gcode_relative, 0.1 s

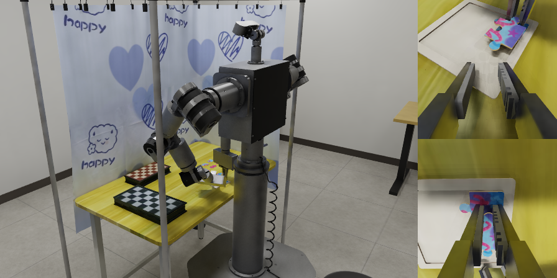R 219 -112 26, 0 0 -100, -97 23 1, 8. L 227 -34 18, 26 -75 -61, -94 -33 0, 20. Camera -761 1381 901, 55 -76 -34, -81 -59 0

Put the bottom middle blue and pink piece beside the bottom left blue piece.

T1 G91 G1 X1.9 Y5.3 Z3.3 A1.1 B0.1 C1.3 S6.6
T2 G91 G1 X0.0 Y0.0 Z0.0 A0.0 B0.0 C0.0 S20.0
